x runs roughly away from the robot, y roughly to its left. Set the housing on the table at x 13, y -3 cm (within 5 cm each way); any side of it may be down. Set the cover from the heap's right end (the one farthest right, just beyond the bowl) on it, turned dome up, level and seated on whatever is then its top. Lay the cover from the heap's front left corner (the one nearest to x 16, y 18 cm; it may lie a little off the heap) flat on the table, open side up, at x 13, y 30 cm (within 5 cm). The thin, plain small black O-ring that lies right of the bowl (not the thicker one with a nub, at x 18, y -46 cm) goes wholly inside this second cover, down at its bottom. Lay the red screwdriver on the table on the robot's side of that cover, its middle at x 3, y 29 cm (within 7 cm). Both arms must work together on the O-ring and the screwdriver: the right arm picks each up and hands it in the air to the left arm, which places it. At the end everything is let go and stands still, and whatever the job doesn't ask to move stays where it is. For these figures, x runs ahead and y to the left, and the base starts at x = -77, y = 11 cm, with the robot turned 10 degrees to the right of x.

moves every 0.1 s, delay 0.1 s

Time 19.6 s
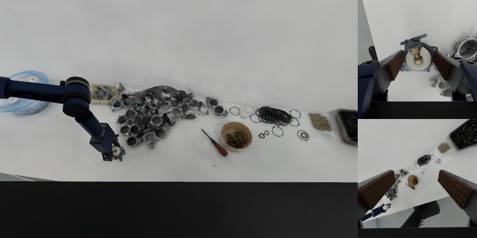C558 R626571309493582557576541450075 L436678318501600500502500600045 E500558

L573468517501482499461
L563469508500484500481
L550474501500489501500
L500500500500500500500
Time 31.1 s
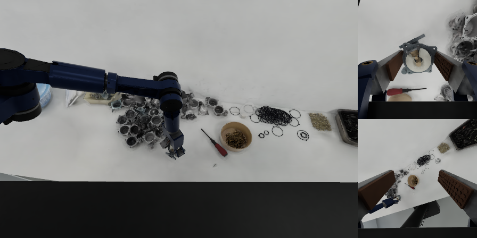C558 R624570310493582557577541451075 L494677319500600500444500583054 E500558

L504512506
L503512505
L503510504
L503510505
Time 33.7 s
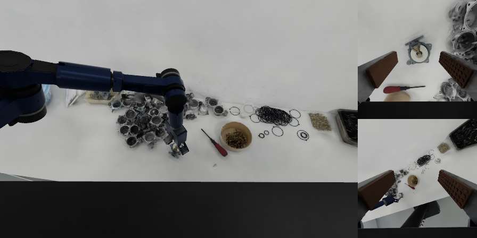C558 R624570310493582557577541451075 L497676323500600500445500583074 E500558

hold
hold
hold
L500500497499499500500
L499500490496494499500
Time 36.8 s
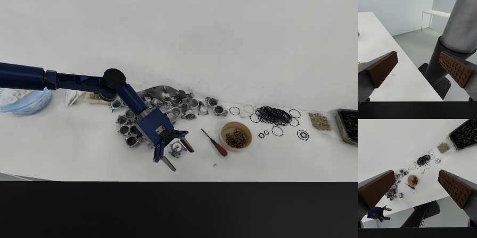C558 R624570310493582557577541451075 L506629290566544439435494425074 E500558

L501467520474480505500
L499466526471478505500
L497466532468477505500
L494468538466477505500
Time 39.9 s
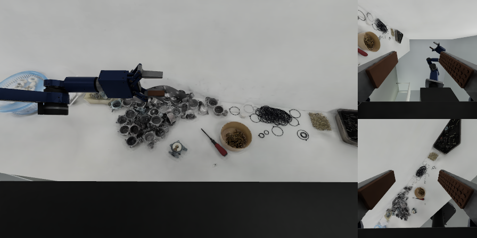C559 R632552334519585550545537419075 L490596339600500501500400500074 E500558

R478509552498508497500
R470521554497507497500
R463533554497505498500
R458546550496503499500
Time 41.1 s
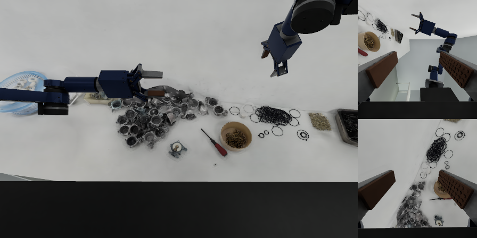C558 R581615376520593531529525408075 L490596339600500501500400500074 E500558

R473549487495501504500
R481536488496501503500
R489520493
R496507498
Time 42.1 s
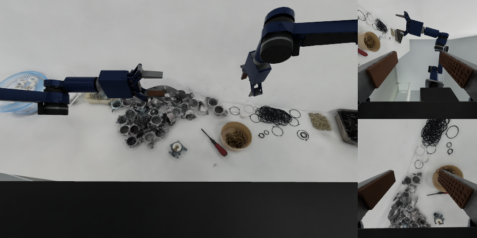C558 R570635372516595525526521406075 L490596339600500501500400500074 E500558

R483533508495501503500
R478546509494502503500
R473556506494503504500
R472561503494503505500
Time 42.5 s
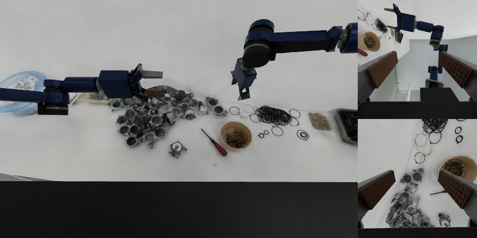C558 R562650376512597519522516404075 L490596339600500501500400500074 E500558

R476560500494503504500
R478554496495502504500
R484542495496502503500
R490526494497501501500
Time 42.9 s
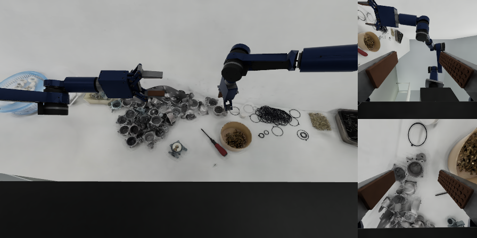C558 R552674376506599511518510402075 L490596339600500501500400500074 E500558

R496510497
R498501499
hold
hold
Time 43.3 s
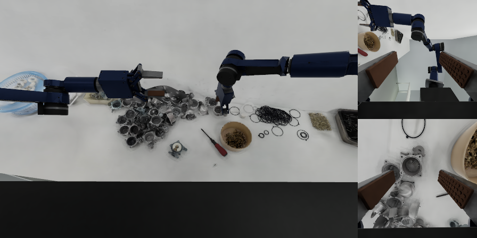C558 R551679375506599509517508402075 L490596339600500501500400500074 E500558

hold
R504504497500498500460
R509507494500496500460
R509507493500495500460
R506510498500498500475
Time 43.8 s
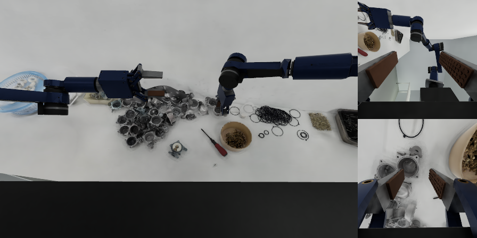C558 R552681373505599509522508403030 L490596339600500501500400500074 E500558

R503513500500500500492
R501513501
R500514500
R500509500
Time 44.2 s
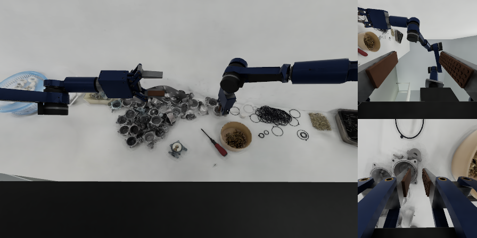C558 R554686374505599509522508403022 L490596339600500501500400500074 E500558

R500504500
R500504500
R500502500500500500479
R500500500500500500479
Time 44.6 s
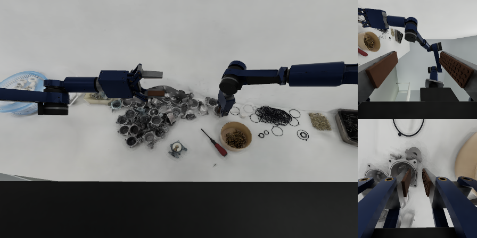C558 R554688374505599509522508403017 L490596339600500501500400500074 E500558

R500500500500500500489
R500500500500500500493
R500500500500500500493
R500500500500500500493
R501499500
R503497498
R503492499
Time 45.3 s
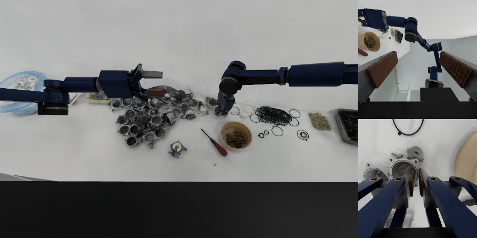C558 R554688373505599509523508403008 L490596339600500501500400500074 E500558

R502487500
R502486500
R502486501
R501486500
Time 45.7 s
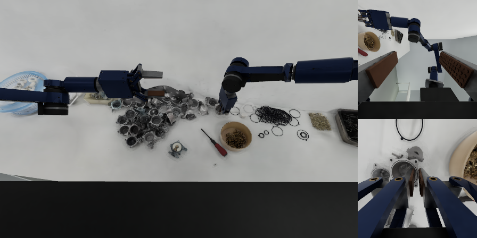C558 R554683373505599509523508403008 L490596339600500501500400500074 E500558

R501486500
R502486500
R502490500
R501490501
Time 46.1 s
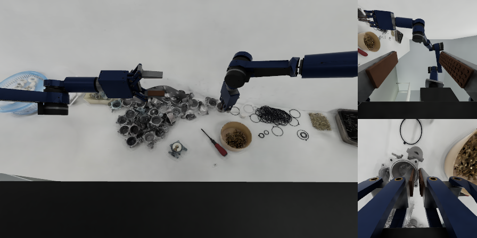C558 R555677373505599510523508403008 L490596339600500501500400500074 E500558

R501487500
R501486500
R502486500
R502486500
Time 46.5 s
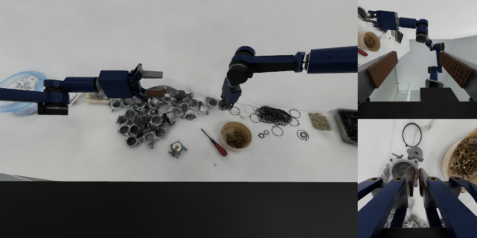C558 R555672373505599509523508403008 L490596339600500501500400500074 E500558

R501486501
R501486500
R501490500
R501496501
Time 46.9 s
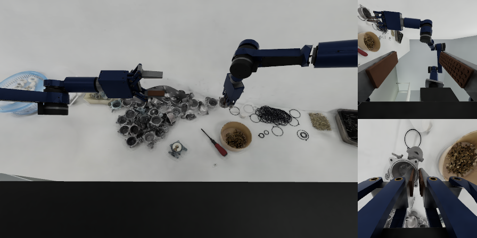C558 R556667372505599510523508403008 L490596339600500501500400500074 E500558

hold
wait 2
R499500498
R498501494498501501493
R497503488496502503493
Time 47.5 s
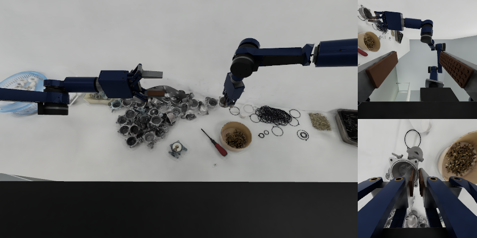C558 R556666372504600509523508403008 L490596339600500501500400500074 E500558

R495503482494503505493
R493503476492504506493
R491503472490505507493
R489501469489506508493
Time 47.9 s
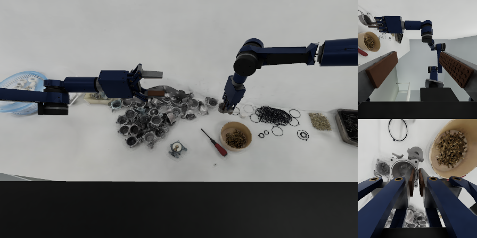C558 R553667361495600496516497401008 L490596339600500501500400500074 E500558

R486498465489507509493
R483495462487508511493
R481491462486509512493
R478487462485511512493
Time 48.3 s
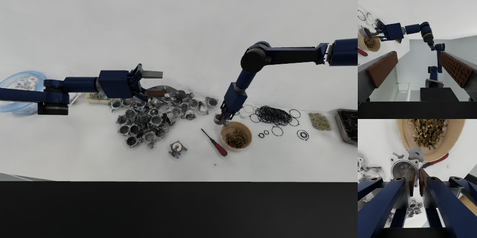C558 R546666347480596480508482402008 L490596339600500501500400500074 E500558

R476482463485511512493
R474477465485512513493
R472472469485513514493
R472467473484514514493
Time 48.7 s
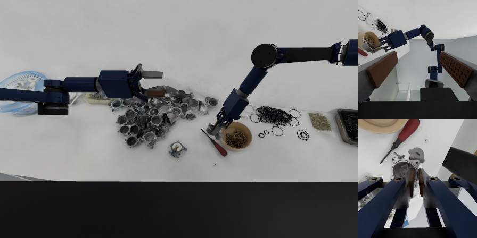C558 R534657330457583464497459409008 L490596339600500501500400500074 E500558

R472464477484515513493
R472460483484515513493
R473457489484515513494
R476457495485516513494
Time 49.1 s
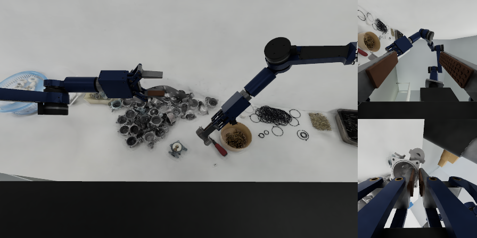C559 R522640321433562459488436424007 L490596339600500501500400500074 E500558

R478455500485516513494
R480455506486516511494
R483457510486516511493
R488459513486516510493
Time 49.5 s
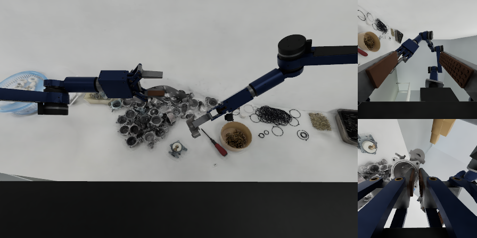C559 R512621321414538466486419444008 L490596339600500501500400500074 E500558

R491462517487515509493
R494465519488514508493
R496469519489513507493
R498473519490512507493
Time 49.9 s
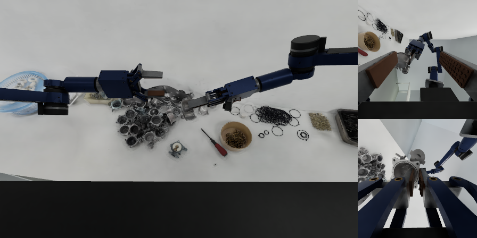C559 R507604328404521481487407464008 L490596339600500501500400500074 E500558

R500476518491511506493
R501480517492509505493
R502484515493508504493
R502488512494506503493
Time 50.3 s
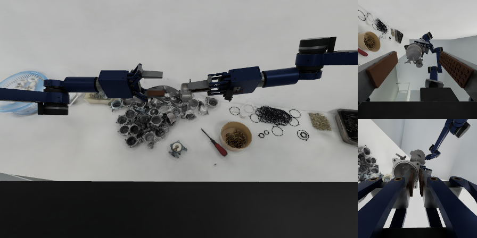C559 R507594336401510494491403479009 L490596339600500501500400500074 E500558

R502492508496504502492
R501496505498503501492
R501498502
R500500500
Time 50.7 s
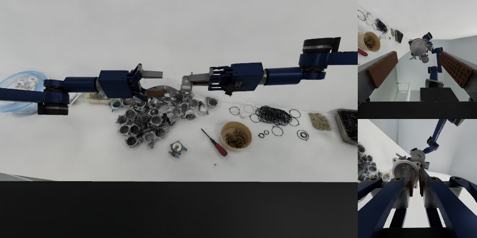C559 R507591339400507500493401485009 L490596339600500501500400500074 E500558

hold
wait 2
L516499501498500502500
L544497502494501506500
L548495500494501507500
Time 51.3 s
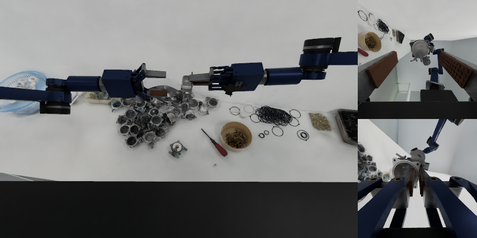C559 R508591339400507500493401485009 L498597341600505501505400505074 E500558

L525496498498501503500
L506496498
hold
hold
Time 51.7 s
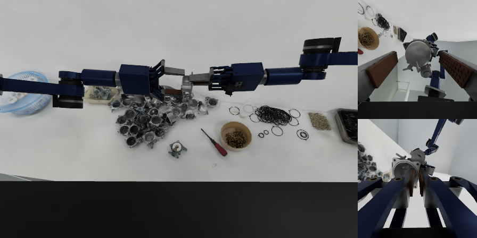C559 R508591339400507500493401485009 L505595340600507500507400506074 E500558

hold
L500500500500500500460
L500500500500500500460
L500500500500500500460
L500500500500500500460
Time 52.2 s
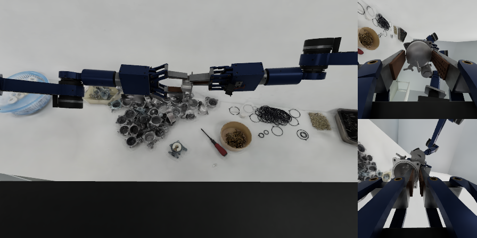C559 R508591339400507500493401485009 L505596340600508500508400506049 E500558

L500500500500500500460
L500500500500500500460
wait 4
R500500500500499500534
R500499500500499500534
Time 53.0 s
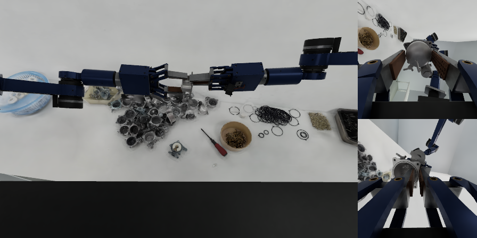C559 R508591339400507500493401485011 L505596340600508500508401507049 E500558

R500500500500500500529
R500500500500500500510
hold
hold
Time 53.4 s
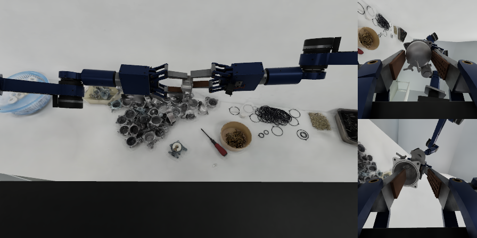C559 R508591339400507500493401485041 L505596340600508500508401507049 E500558

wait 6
R521502501
R559505501
R566506501
R534504502
R508502502
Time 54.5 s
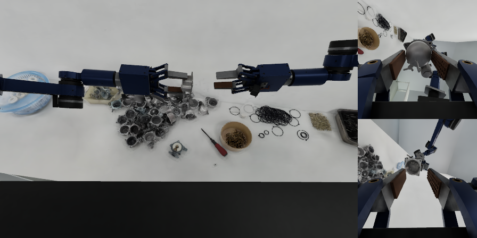C559 R527592339400507500493401485041 L505596340600508500508401507049 E500558

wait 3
R500501499
R500506497502499499500
R502512493503497497500
R503518489503496495500
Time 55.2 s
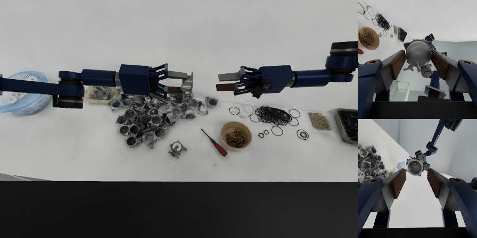C559 R528594338400509499492402483041 L505596340600508500508401507049 E500558

R505523487504495493500
R507528485506493492500
R509533483507492491500
R512537482507491490500
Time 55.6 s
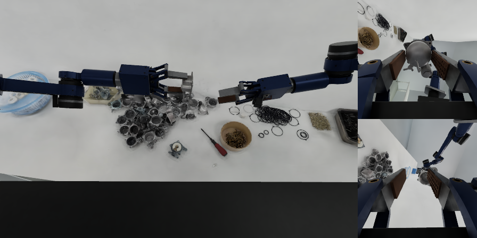C559 R531605332402520491483405474041 L505596340600508500508401507049 E500558

R516540482508490489500
R520543482509490488500
R523546483509489488500
R527548484510488487500
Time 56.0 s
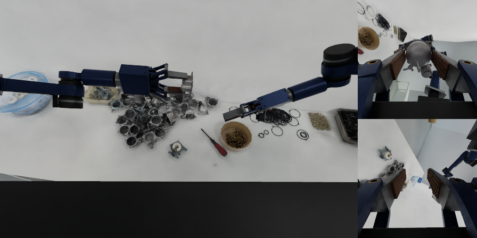C559 R539624325410539480472414458041 L505596340600508500508401507049 E500558

R530548487510487486500
R534547490511486486500
R537546494511487486500
R540545497512487486500
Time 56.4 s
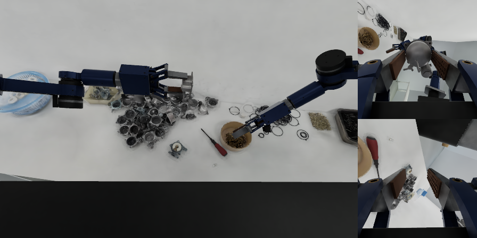C559 R553645320426561472465429439041 L505596340600508500508401507049 E500558

R542543501512486486500
R543540505512485486500
R543536509512485486500
R543532512511486487500
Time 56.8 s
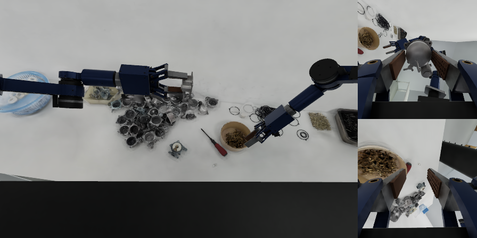C559 R571663322447580472467450420041 L505596340600508500508401507049 E500558

R541529515511487487500
R539525518511487488500
R538521521511487488500
R535517522511488489500
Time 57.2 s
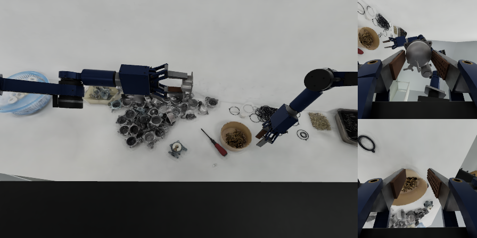C559 R590675329470593478477471407041 L505596340600508500508401507049 E500558

R531513521510488490500
R529511522509489490500
R524508521508490492500
R520506520507491493500
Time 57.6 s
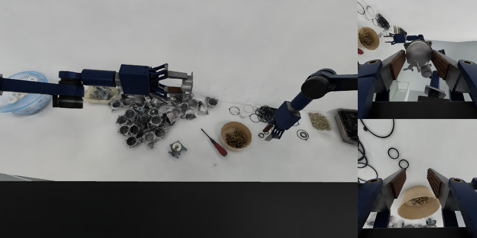C559 R603681340488599490491488401041 L505596340600508500508401507049 E500558

R517504518506492493500
R513503515505493495500
R510502512504495496500
R507501508503497497500
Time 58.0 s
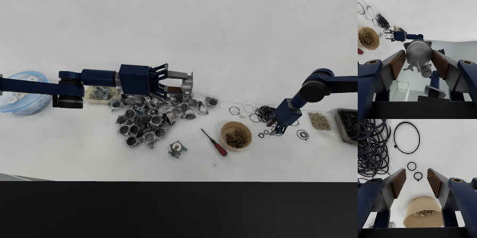C559 R610682347498600498502498400041 L505596340600508500508401507049 E500558

R503500504502498499500
hold
hold
hold
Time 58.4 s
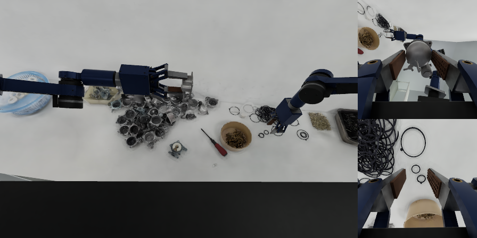C559 R611682349500600500505500400041 L505596340600508500508401507049 E500558

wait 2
L501500498501501500490
L503500495503502500490
L506500491505504500490
L509499485507506500490
L511500480510508500490
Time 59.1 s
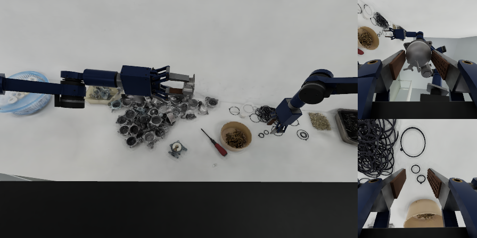C559 R611682349500600500505500400041 L507596337600508496508400500049 E500558

L513501476512510500490
L514503472514512500490
L514506468516513500490
L513510465517515501490
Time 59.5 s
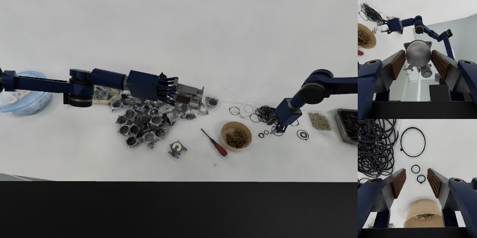C559 R611682349500600500505500400041 L512597326598510481506402479049 E500558

L511513462518516501490
L510518461520517501490
L507523461521519501490
L504528461522520502490
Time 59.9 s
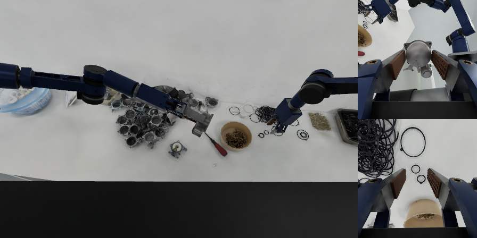C559 R611682349500600500505500400041 L517604309590521461499413451049 E500558

L502533464522520502490
L498537467523521503490
L495540472522521503490
L492543478522521503490
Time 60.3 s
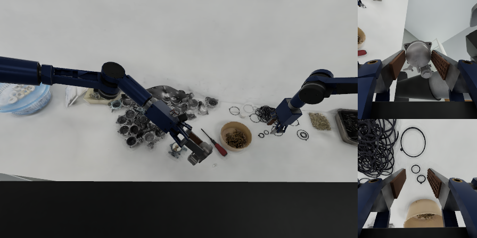C559 R611682349500600500505500400041 L516619294573540446482434427049 E500558

L489546485523521505490
L487547492524521505490
L486547500523520505490
L485545507522520506490
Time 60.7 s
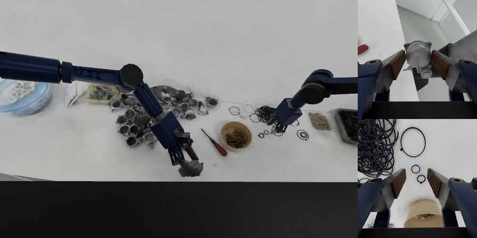C558 R611682349500600500505500400041 L511639289551565444461460417049 E500558

L485541514522519507490
L485538520522518507490
L486534526521517506490
L488529529519516507490
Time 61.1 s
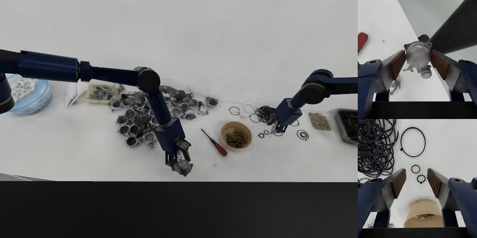C558 R611682349500600500505500400041 L504657296528586458440482422049 E500558

L490524531518514507490
L493518531517512506490
L494514531516511506490
L495510530515510505490
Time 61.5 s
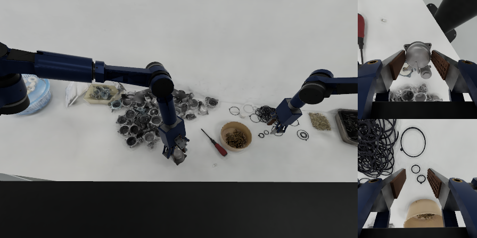C558 R611682349500600500505500400041 L498668311510598482425496434049 E500558

L496507528513509505490
L497505524510507504490
L499502518508505503490
L499501513506504502490
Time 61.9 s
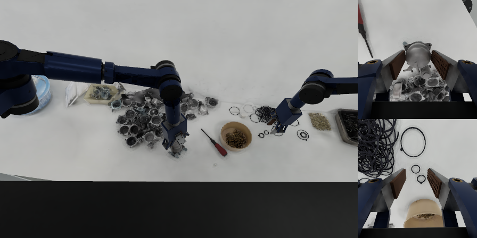C558 R611682349500600500505500400041 L497670321503600496419501442049 E500558

L500500508503502501490
L500500503
hold
hold
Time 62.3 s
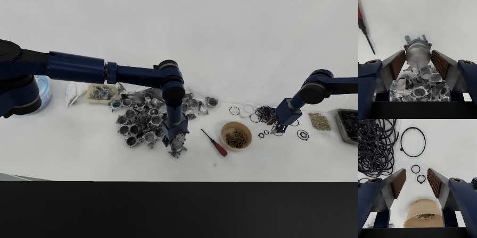C558 R611682349500600500505500400041 L497670324502600500417502444049 E500558

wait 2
L502506498
L504511497500499500490
L503508497
L501508499
L500512500
